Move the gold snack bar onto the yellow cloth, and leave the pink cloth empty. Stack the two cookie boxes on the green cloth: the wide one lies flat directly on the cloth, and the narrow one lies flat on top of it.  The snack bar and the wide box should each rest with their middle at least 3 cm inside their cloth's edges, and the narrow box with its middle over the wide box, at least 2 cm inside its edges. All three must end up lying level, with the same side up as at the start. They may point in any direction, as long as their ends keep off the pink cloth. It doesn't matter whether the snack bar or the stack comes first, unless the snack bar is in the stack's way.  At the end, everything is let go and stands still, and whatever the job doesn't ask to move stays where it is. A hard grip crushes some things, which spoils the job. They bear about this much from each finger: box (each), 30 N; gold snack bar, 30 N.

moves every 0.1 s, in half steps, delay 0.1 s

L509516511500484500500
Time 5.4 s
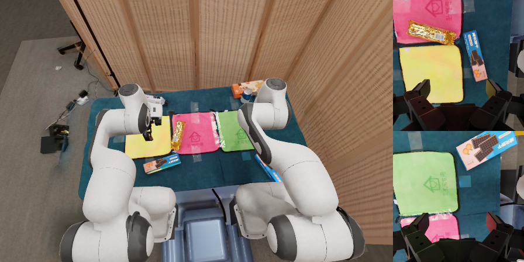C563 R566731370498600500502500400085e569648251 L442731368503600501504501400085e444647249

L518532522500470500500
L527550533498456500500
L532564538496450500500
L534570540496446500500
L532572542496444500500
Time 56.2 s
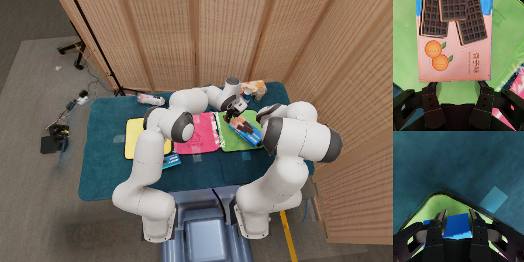C563 R591796377470595495428474436033e574645317 L552796419510599489427500432052e471681350

R473530543 L535536494
R475528544 L537534494
R475524544 L537532492
R477524544 L539532492
R477524544 L539532492
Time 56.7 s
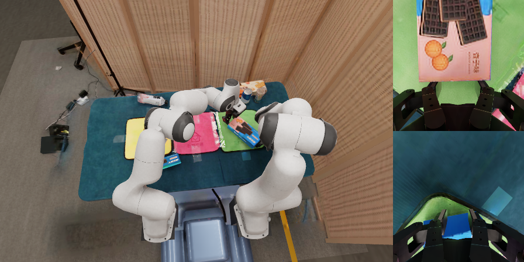C563 R590801378469595494429472436033e574647322 L552800419509599488427498432052e471683351

R477520546 L541530494500504496500
R479516544 L541526492500504496500
R479510544 L541522492500504496500
R479508544 L541518492500504496500
R479506544 L541516492502504496500
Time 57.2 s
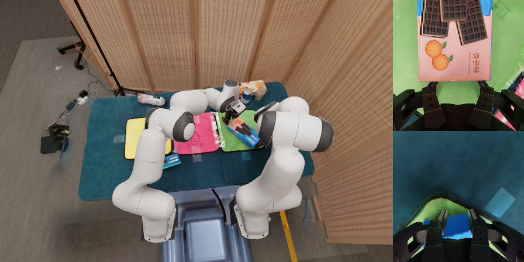C563 R590802378469595493429472436033e573648324 L551802420510599487427498431052e471684352

R479506544 L541516492502506496500
R479506544 L541516492502506496500
R480506542 L541516490502506496500
R480506542 L541516490500504496500
R480506542 L539516490500504496500
R480506542 L539516490500504496500
R480506542 L539516490500504496500
R480506542 L539516490500504496500
R485500525 L513506493500504496500
R491492505 L488496497500504496500
R498464496 L482454502500504496500
R505438488 L477412508
R504404484502494500500 L483370508504502498500
R498380484504488502500 L487344505
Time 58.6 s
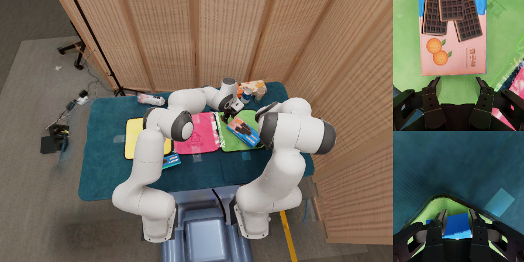C563 R592798378470595494429474434033e574646318 L549794421511599487427499432052e469679350

R476370479504484502500 L471344491
R458372476504480502500 L454354477504502502500
R439402471502482502500 L431398465
R425432468502484500500 L412438457502502504500
R417458469500484498500 L403468450
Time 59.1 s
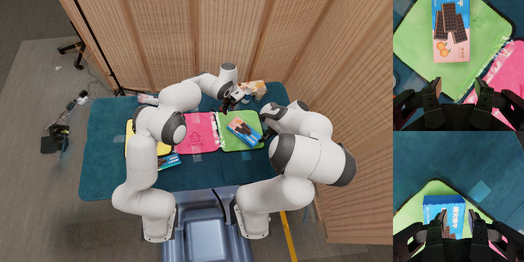C563 R588777377468595496438476425033e576640297 L542768419510599490426501432052e463665341

R434482473496488498500 L428490460
R434494475496488498500 L430496461
R434500477496488496500 L432500461504500500500
R426504478498486496500 L424500458506500499500
R440502482498490496500 L441498470508500499500
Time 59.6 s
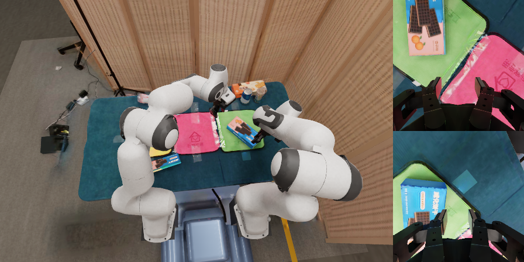C563 R575774373468595494445477420033e576640287 L528767411507599487426497433052e457656332

R437504485500490496500 L435496469508500499500
R433504487500490496500 L431494467508500497500
R423504486502488496500 L424494462508500497500
R437504489500492496500 L439494471508500497500
R433504489502492496500 L435494471508500499500
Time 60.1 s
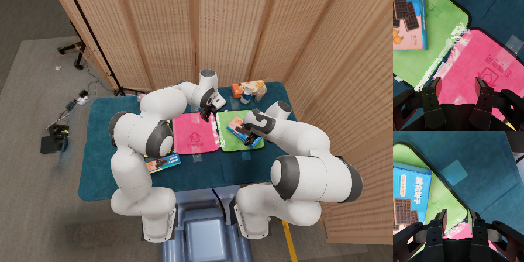C563 R564775371470595493453479415033e575640285 L515767405507599488427497432052e454650322

R429504489502492498500 L433494469508502499500
R421504488502490498500 L423494464508502499500
R435504489502494498500 L440494474508500499500
R433504487502492498500 L434494473510500499500
R429506487502492498500 L430492473510500499500
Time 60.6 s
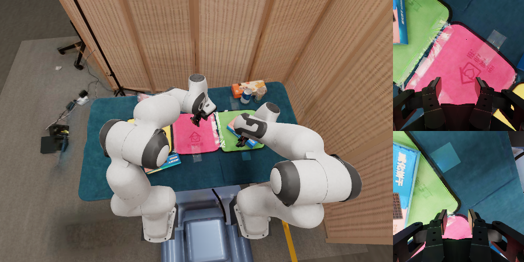C563 R554775370471595493459481411033e574640283 L502766398506599488426496432052e452645312

R421506486502490498500 L421494468510500499500
R435506487502492498500 L436494477510500499500
R433506487502492498500 L432492477510500499500
R431506487502492498500 L430492475510500499500
R421506486502490498500 L421492470510500499500
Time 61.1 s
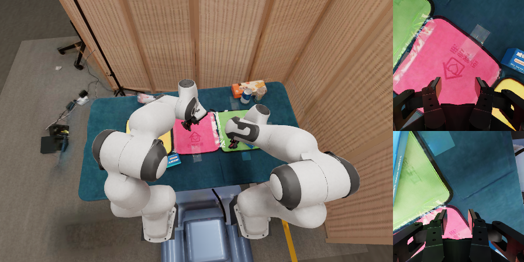C563 R543775368471595493466483407033e573640283 L490766391505599489426496432052e451642302

R435506487500492498500 L438494479510500497500
R433506487500492498500 L432492479510500499500
R431508487500492498500 L430492477510500499500
R421510486502490496500 L421492472510500499500
R435512489500492496500 L438492481508500499500
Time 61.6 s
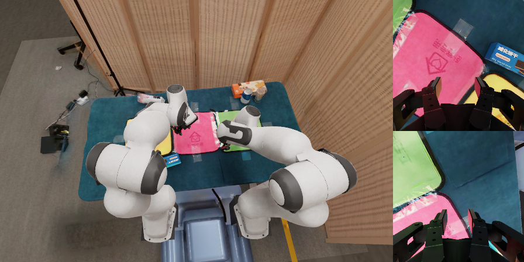C563 R531775366471595493474485405033e573639284 L477766384504599490427496432052e451640292

R431514489500492496500 L434492479510500499500
R429516489500490496500 L430492477510502499500
R419516490500488496500 L421492472510502499500
R432516493498492496500 L438492481510500499500
R428514495498492498500 L434492479510500499500
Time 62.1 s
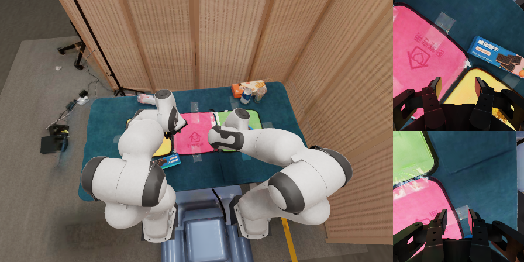C563 R520775363472596494482488402033e571639285 L463765378504600491427497432052e451640283

R422514496498490498500 L432492477510500499500
R412514495500488498500 L421492472508502499500
R426514496498490498500 L438492479508502499500
R422516496498490498500 L432492477508502501500
R420518496498490496500 L428492474508502501500
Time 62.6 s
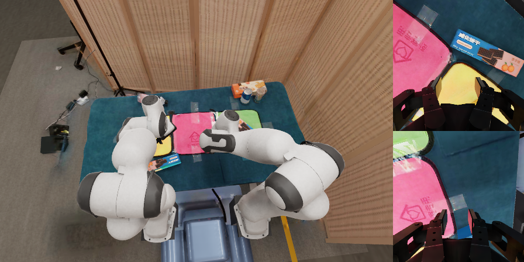C563 R510775362473596493489490401033e568639287 L452765372504600493427498432052e451640274

R410518495500488496500 L417492469508502503500
R424518494498492498500 L432492477508502503500
R418518492498492498500 L426490474508502505500
R416518491498492498500 L422490472506504505500
R408518490500488498500 L411490467506504505500
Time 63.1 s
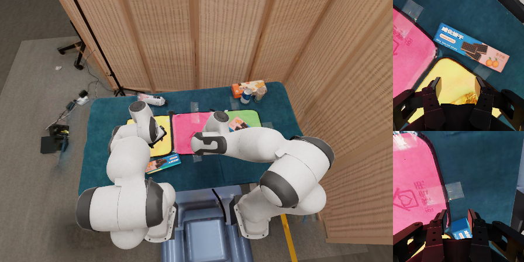C563 R499775360474596494497492400033e564639291 L440764366504600495428499431052e452642267

R420518492498492498500 L428492474506504505500
R419518490498492498500 L427492470504502504500
R414518491498490498500 L423492468504504504500
R407518488500488498500 L411490463504504504500
R421518490500492498500 L429490470
